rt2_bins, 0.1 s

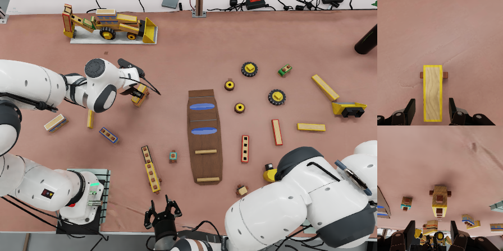R -52 166 119, 75 27 -60, -35 94 -2, 56. L 431 305 94, 22 -13 -97, -51 -86 0, 53. Camera -49 27 1057, 31 3 -95, 0 -100 -3

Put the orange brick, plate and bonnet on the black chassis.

0 128 128 128 128 128 128 96 128 128 128 128 128 128 101
